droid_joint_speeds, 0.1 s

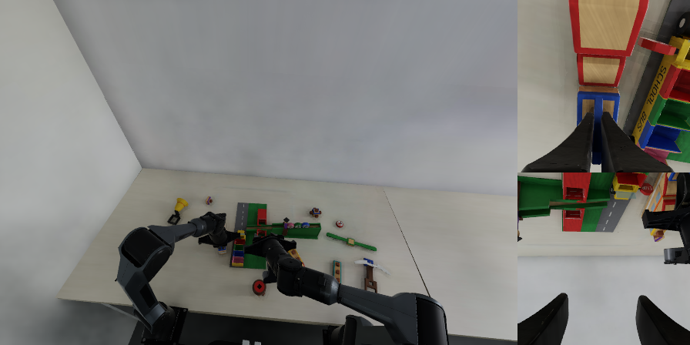R joints 71 78 -55 -50 46 -94, 230 -15 253, 71 30 -63, -27 95 15, 50. L joints -28 103 -52 -1 42 -46, 270 157 59, 0 0 -100, 24 -97 0, 5. Camera -93 -7 906, 69 4 -72, 10 -99 3

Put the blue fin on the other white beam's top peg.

[0.00, 0.00, 0.00, 0.00, 0.00, 0.00, 0.50, 0.00, 0.03, 0.01, 0.00, -0.04, -0.01, 1.00]
